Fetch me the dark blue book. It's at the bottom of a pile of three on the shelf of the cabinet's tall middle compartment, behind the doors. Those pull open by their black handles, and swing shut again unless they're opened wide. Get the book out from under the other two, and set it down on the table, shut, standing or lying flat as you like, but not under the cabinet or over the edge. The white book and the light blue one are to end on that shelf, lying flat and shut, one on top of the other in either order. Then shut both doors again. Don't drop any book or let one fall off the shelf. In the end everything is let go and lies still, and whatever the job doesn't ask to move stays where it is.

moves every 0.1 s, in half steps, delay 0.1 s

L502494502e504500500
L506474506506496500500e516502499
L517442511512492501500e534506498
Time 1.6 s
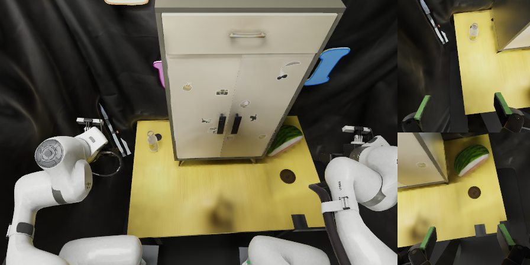C557 R633709360502587549600500495091e574659223 L411710366500587549600501498091e428669216

L533402520520488501500e556510497
L553366523526484503500e580516498
L577342526532480502500e598522501
L606330529536480502500e614528504
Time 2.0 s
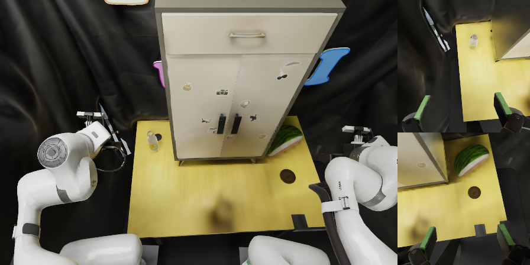C557 R633709360502587549600500495091e574659223 L416698370497582557600502502091e434670216

L638332531538482502500e629534511
L670346533536486502500e637540521
L702372540534488502500e644546533
L729408548530492504500e649552544
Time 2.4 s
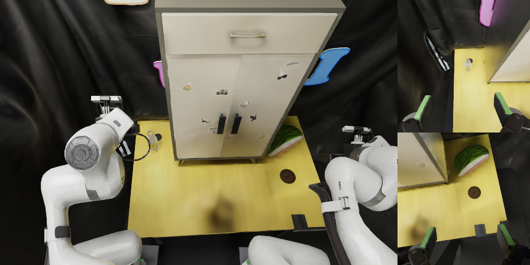C557 R633709360502587549600500495091e574659223 L438675374492571570600503509091e451674218

L751452557524496503500e649558556
L762500568518500503500e646564567
L762548576510502501500e638568575
L751594581502502500500e628570581
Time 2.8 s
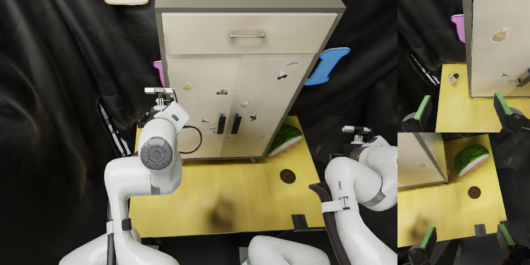C557 R633709360502587549600500495091e574659223 L476670382491562578600504508091e471682225

L731630584496502498500e615572586
L707656581492502494500e601570585
L680670573488502495500e586568582
L650668564488500493500e572564574
